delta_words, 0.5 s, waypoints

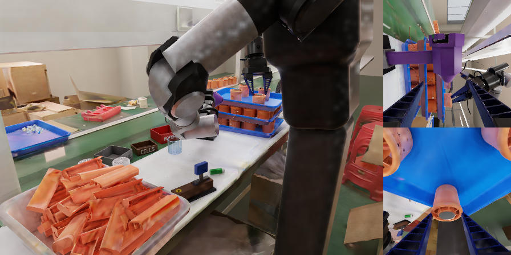R 284 248 1111, 4 94 -33, 99 0 13, 53. L 77 270 1021, 18 0 98, 0 -100 0, 84. Camera 439, 0 34 94, 100 1 0

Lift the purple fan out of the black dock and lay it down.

R right 0 close 41 L right 11 up 3 away 64 tipaway 0 open 1
